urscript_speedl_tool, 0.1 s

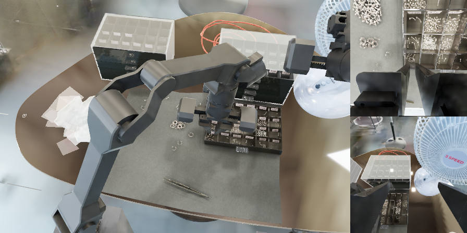R 306 426 430, 13 64 76, 99 0 -17, 85. L 99 652 397, -3 100 -2, 99 3 -17, 9. Camera 702, 0 83 56, 100 0 0

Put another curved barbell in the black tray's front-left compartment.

speedl(in_tool([0.000, 0.000, 0.000, 0.00, 0.00, 0.00]), a=5) # right
rq_move(3) # right
speedl(in_tool([0.019, -0.033, 0.001, 0.01, 0.00, 0.45]), a=5) # left
rq_move(223) # left
